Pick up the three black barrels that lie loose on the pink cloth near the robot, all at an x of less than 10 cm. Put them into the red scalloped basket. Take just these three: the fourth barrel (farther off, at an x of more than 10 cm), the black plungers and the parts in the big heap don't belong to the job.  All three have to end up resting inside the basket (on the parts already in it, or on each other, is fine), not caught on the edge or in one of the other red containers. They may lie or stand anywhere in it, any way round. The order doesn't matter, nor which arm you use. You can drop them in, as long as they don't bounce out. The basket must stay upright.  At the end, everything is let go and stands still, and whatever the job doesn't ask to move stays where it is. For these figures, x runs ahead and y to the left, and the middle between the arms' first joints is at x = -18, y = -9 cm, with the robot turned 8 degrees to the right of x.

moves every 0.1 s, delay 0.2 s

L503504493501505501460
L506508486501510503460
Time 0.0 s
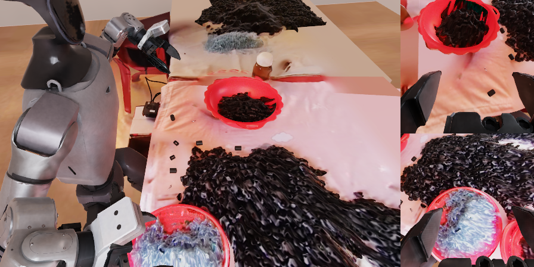C547 R486609291573561532540501408082e424606288 L480614428575559471468495405082e419610423

L513518469504523506470
L518525456507533509489
L522533445510541510500e526484521
L522538442512543511500e537482522
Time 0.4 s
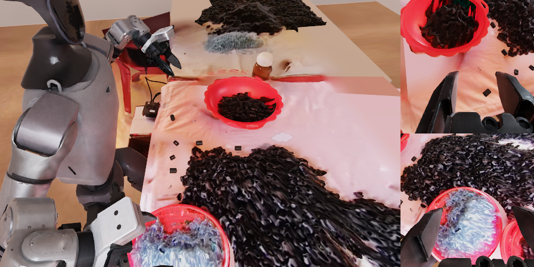C547 R486609291573561532540501408082e424606288 L484618419563564457448495415039e423608426

L521542440512544510500
L519545441513543510500
L514547450516538509500
L511548459518533508500
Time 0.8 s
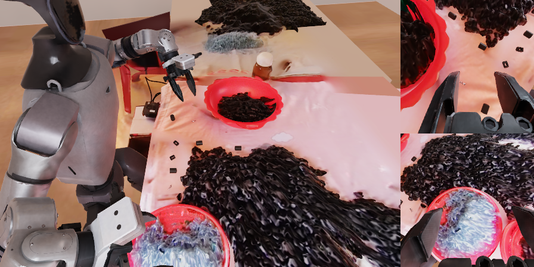C547 R486609291573561532540501408082e424606288 L494630399530577443412498452039e438604431

L504540474514522506500
L502530485511515504500
L500515495506507501500
L503503498503503499500
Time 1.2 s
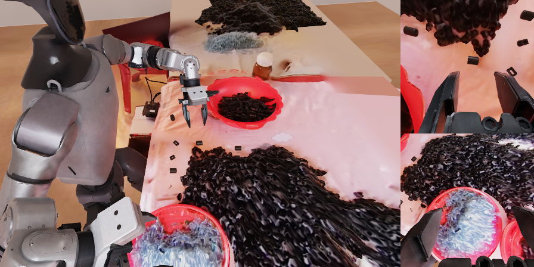C547 R486609291573561532540501408082e424606288 L497644387506587451402496481039e453604429

L503498499
L505496499
L505496499
L506495499500501497500
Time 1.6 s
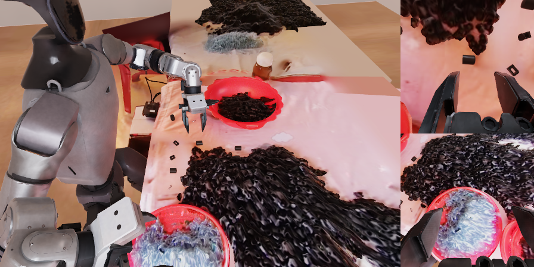C547 R486609291573561532540501408082e424606288 L496646387504588453402495483039e455604428

L504496500
L503497500
L502498500
hold
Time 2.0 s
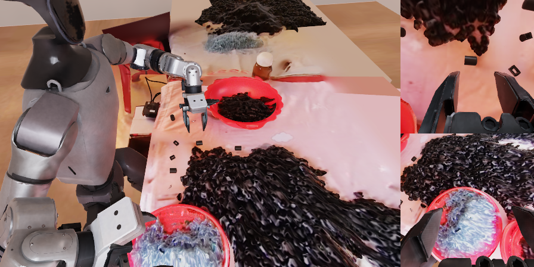C547 R486609291573561532540501408082e424606288 L497645387505588453401497484039e455604428

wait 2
L502504498
L503508496
L503517493500501500500
L503523491500502501500
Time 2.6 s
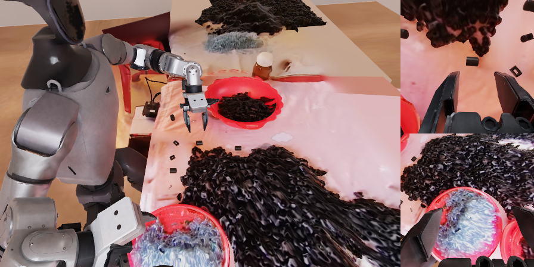C547 R486609291573561532540501408082e424606288 L498645386506588452401498484039e456605428

L502523491
L501521494
L500515497
L499511497
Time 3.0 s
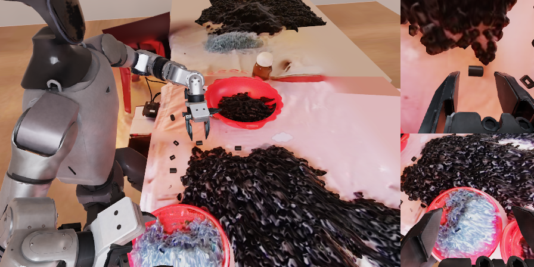C547 R486609291573561532540501408082e424606288 L499652383505588452401498486039e457608425

L498507498501501501462
L498504499500501500462
L498503500500500500476
L498502499500500501482
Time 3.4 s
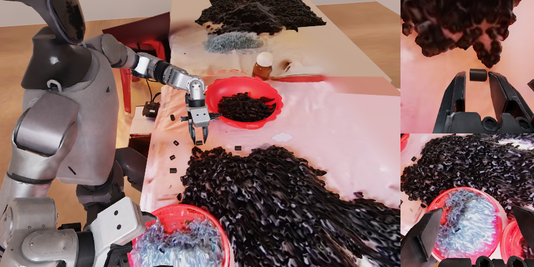C547 R486609291573561532540501408082e424606288 L500654383505588452401498486019e457609424

L498502500500500501482
L498502500500500501482
L498502500
L498502500
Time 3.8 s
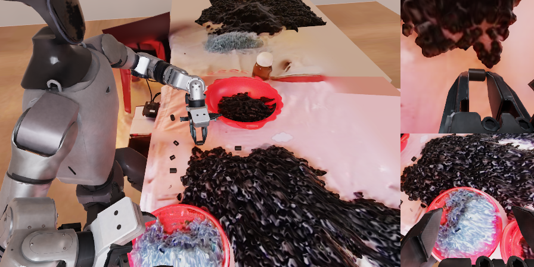C547 R486609291573561532540501408082e424606288 L500654382505588452401499487019e457609424

L498502500
L498502500
L498502500
L498502500
L498502500
L498502500
L498495499498499501490
L497488499495498500490
L499467500486493498490
L505448500479490495490
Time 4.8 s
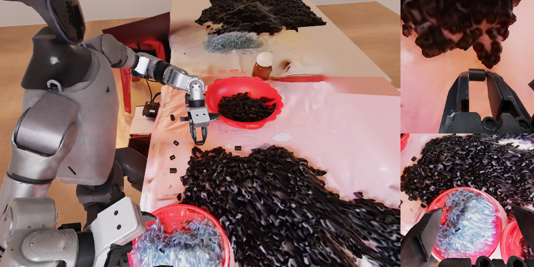C547 R486609291573561532540501408082e424606288 L499654383505587451401498485019e455608425

L520438510475482492490
L531437519475475490490
L543451533480468490490
L551464541485465491490
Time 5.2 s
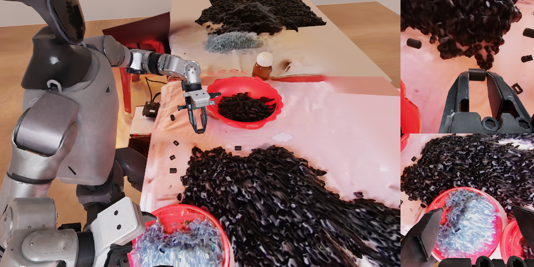C547 R486609291573561532540501408082e424606288 L503638386521572434406497467019e451608427

L554484547491465494490
L554496550495466496490
L550509548499469500490
L547518547502471503490
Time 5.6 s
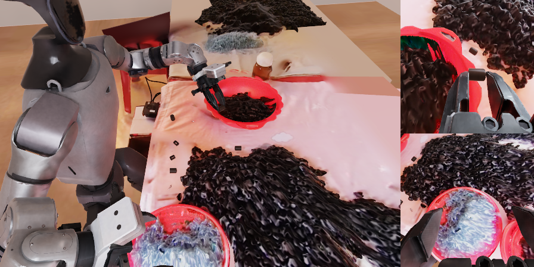C547 R486609291573561532540501408082e424606288 L520630400553560440426498433019e453608426

L537522539504477505490
L528524531505483506490
L518518521504490504490
L512512513503494503490
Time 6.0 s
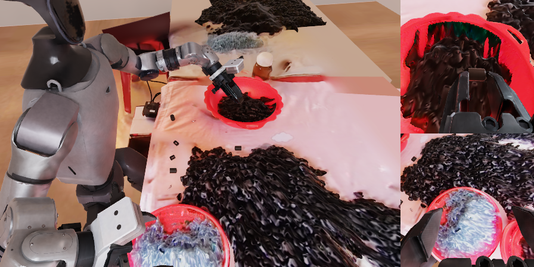C547 R486609291573561532540501408082e424606288 L534637414565565460449497414019e460608422

L507505506502497501520
L505499502501499499520
L503496499501501498517
L503494499
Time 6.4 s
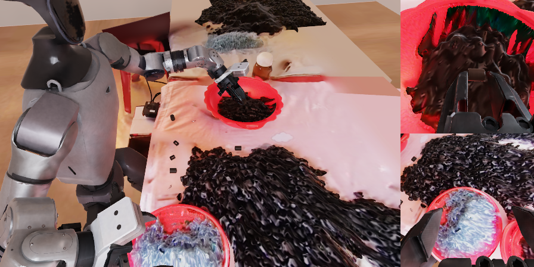C547 R486609291573561532540501408082e424606288 L536641417564568465455497411036e464607421

L503495499
L503495499
L503495499
L502497500
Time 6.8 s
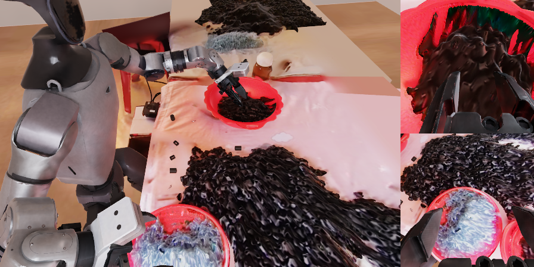C547 R486609291573561532540501408082e424606288 L537641417565567465454498411038e464607421

L501497500
hold
hold
hold
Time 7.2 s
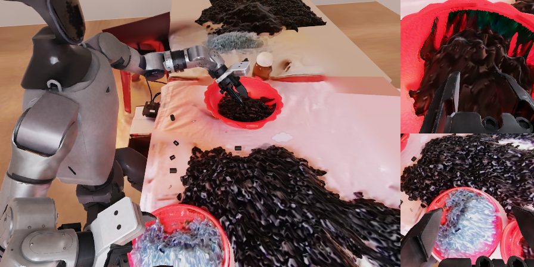C547 R486609291573561532540501408082e424606288 L537640417565567465454499411038e464607421

hold
L493496500499502499500
L485491499498505497500
L465484498496512495500
L451477495494518493500
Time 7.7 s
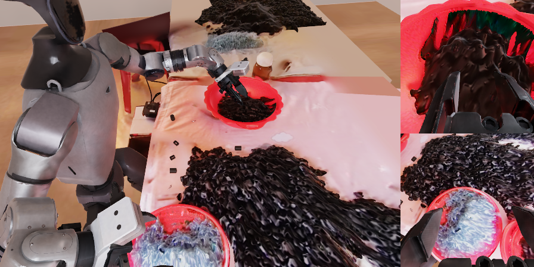C547 R486609291573561532540501408082e424606288 L535640418565567464452500412038e460607423

L439476493495524493500
L437476491495527493500
L433483493497528496500
L433489495499528497500
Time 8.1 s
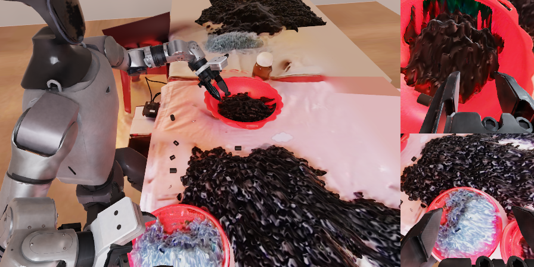C547 R486609291573561532540501408082e424606288 L514636417555564446432497427038e445607429

L432498496504529500500
L433506497508529501500
L442517500514526503500
L451526502519523504500e478480504
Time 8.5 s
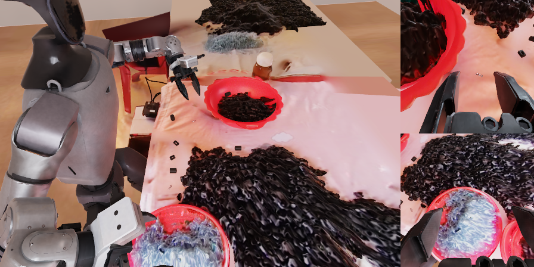C547 R486609291573561532540501408082e424606288 L489636414533566432411496454038e430603432

L470525502517515504500e489480506
L483522501513509504500
L494513500506502502500
L495507502503500502500
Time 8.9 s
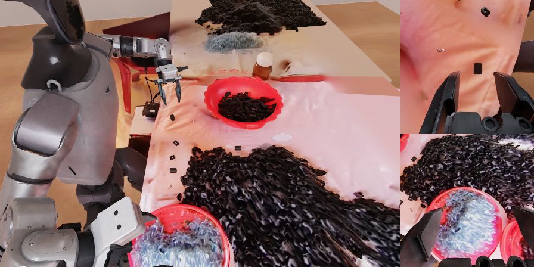C547 R486609291573561532540501408082e424606288 L477643414515579441403499474038e424598433

L496503503
L496503503
L497502503
L497502503
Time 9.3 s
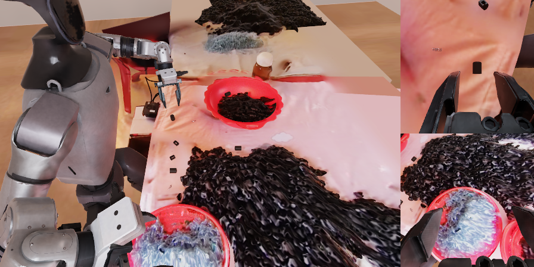C547 R486609291573561532540501408082e424606288 L476644414514581443403500476038e424597433

L498502503
L499501502
hold
hold
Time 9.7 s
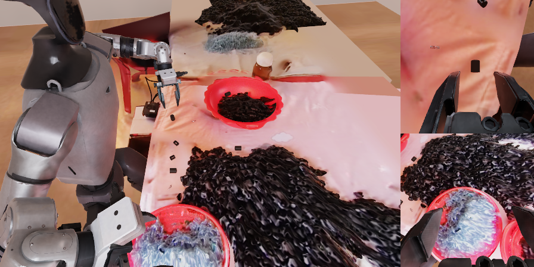C547 R486609291573561532540501408082e424606288 L476645415513581444403498475038e424597433

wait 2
L500504498
L500509496
L501517492
L501522490
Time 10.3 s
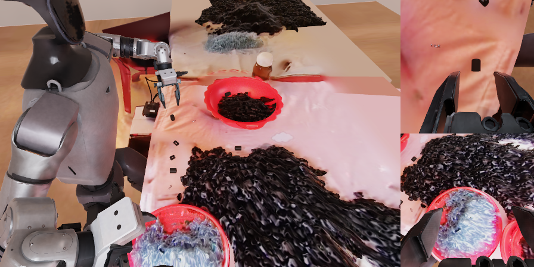C547 R486609291573561532540501408082e424606288 L476646414514581443403499474038e424598433

L500522490
L499520491
L499514494
L499510495
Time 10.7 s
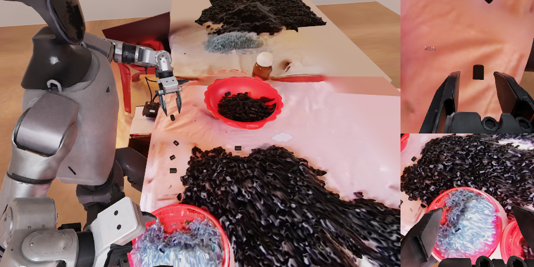C547 R486609291573561532540501408082e424606288 L477652412514581443404499474038e425601432

L499506497501500500462
L499503497500500500462
L499502498500501500476
L499501498500501500487
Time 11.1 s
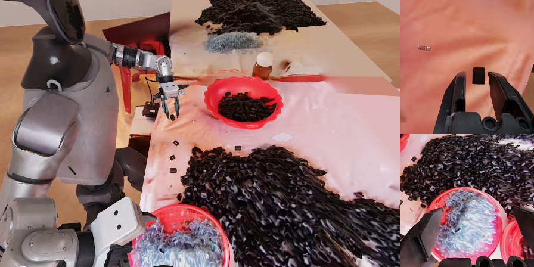C547 R486609291573561532540501408082e424606288 L477655411515582444404499473013e426602431

L499501498500501500487
L499501498500501500487
L499501498
L499501498
L499501498
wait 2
L499492500497499500490
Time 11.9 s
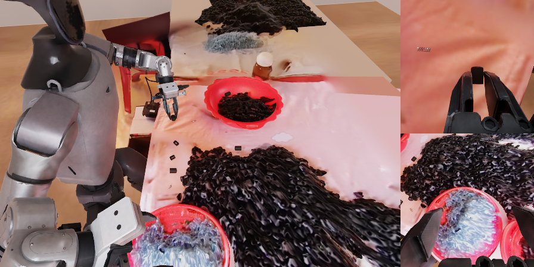C547 R486609291573561532540501408082e424606288 L477655410514581444403499474013e425602431

L500484500494498499490
L511462501487493496490
L525444502481488492490
L547442506481480491490
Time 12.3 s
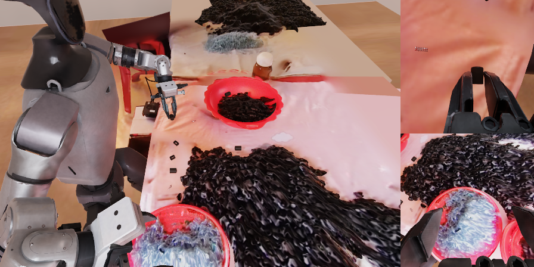C547 R486609291573561532540501408082e424606288 L477651410516578439404498471013e426602431

L562447508483474491490
L575465512488470493490
L577481515492468497490
L575501515497470502490
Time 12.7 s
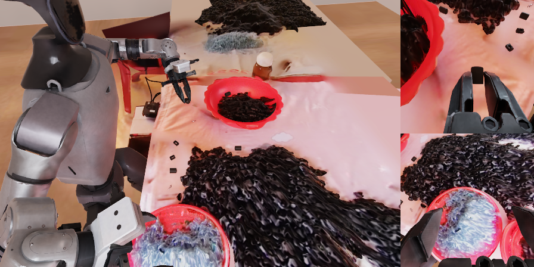C547 R486609291573561532540501408082e424606288 L497633412542561433415501448013e433602432

L570514515500472505490
L555524514503477508490
L543528514506482509490
L527523512506488508490
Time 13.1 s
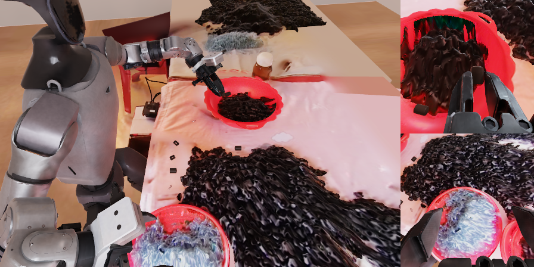C547 R486609291573561532540501408082e424606288 L523633415561559447435498424013e449605430

L518516510505492506490
L508508507503496503526
L505501504501498500526
L504496503501499499520
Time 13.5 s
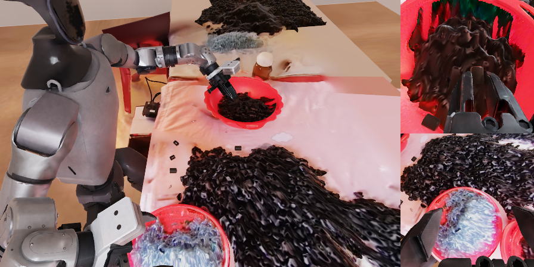C547 R486609291573561532540501408082e424606288 L529641418560567457444497417018e458606426

L504494502
L504494502
L504494501
L504494501
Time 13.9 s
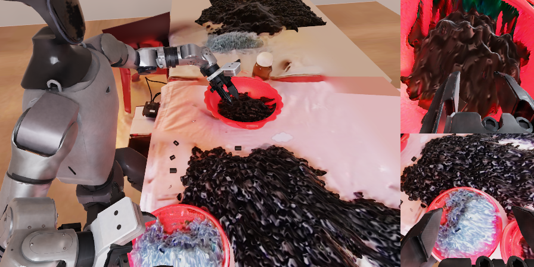C547 R486609291573561532540501408082e424606288 L529642418560568457445497417038e458605426

L502496501
L501497501
L501498501
hold
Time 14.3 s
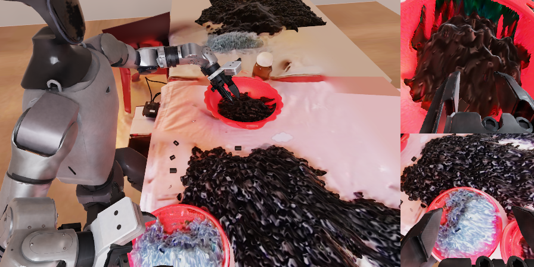C547 R486609291573561532540501408082e424606288 L530640418561567458445498417038e459605426

hold
hold
L495496495499502499500
L490492489498504498500
L478483472497510496500
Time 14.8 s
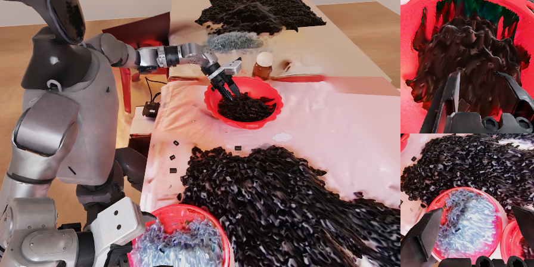C547 R486609291573561532540501408082e424606288 L530640418561567458445498417038e457605426

L469476458495514495500
L461472447495519495500
L459471443495521495500
L456475441496523496500
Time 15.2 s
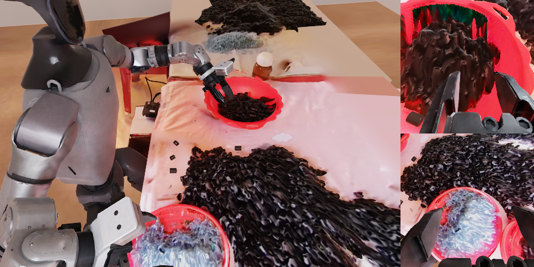C547 R486609291573561532540501408082e424606288 L520635407557564448433498425038e450606428

L454479441497524498500
L452485441498526499500
L450490442499527501500
L447500441502529503500
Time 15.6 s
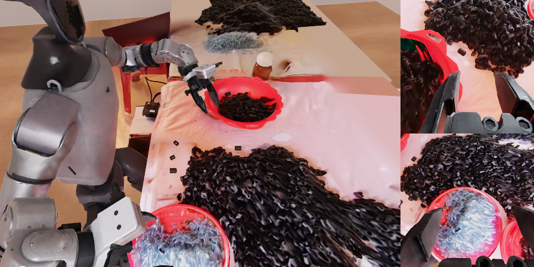C547 R486609291573561532540501408082e424606288 L506626388543560432415500447038e446607429

L446506442504531504500
L448520445510534505500
L449533449514535506500
L464548469519529505500
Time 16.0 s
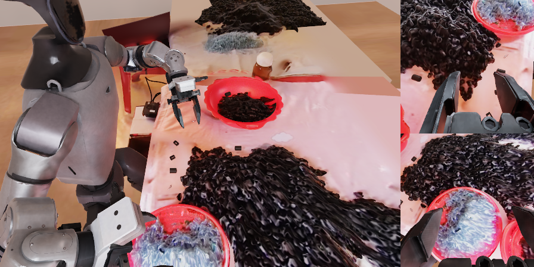C547 R486609291573561532540501408082e424606288 L490626367516563424402502481038e451606428

L476558487521523505500
L490549501517513504500
L495535503511508503500
L497519503505504502500
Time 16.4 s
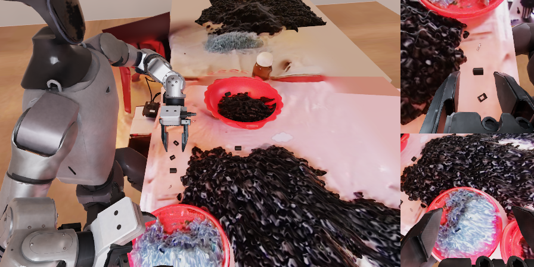C547 R486609291573561532540501408082e424606288 L483641360494579439401500510038e460606424

L498508500
L497503498
L497501498
L498501498
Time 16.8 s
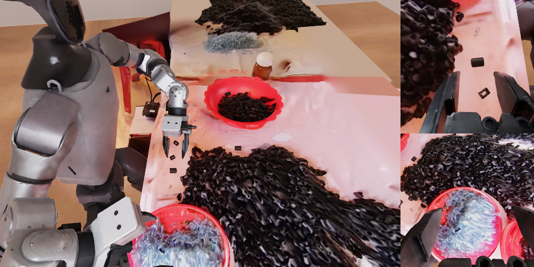C547 R486609291573561532540501408082e424606288 L483645361491582443401499513038e462606423

L498501498
L498501498
L499501498
hold
hold
